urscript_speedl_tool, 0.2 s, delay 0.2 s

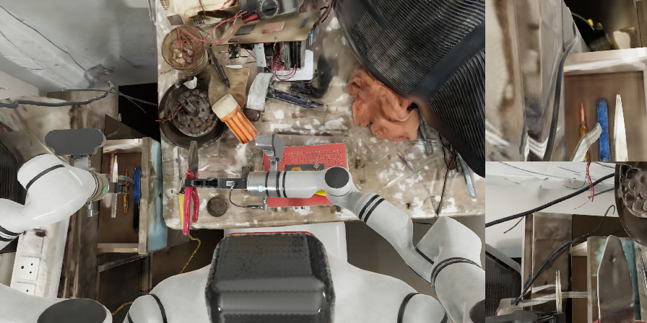R -209 758 42, -97 23 3, 23 97 0, 40. L -406 740 30, -24 97 0, 97 24 -1, 10. Camera 855, -13 98 12, 99 13 0

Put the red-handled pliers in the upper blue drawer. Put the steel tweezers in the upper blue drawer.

speedl(in_tool([0.006, -0.002, 0.005, -0.01, 0.00, 0.02]), a=5) # right
rq_move(254) # right
speedl(in_tool([0.002, 0.039, 0.190, 0.00, 0.00, 0.00]), a=5) # left
rq_move(255) # left
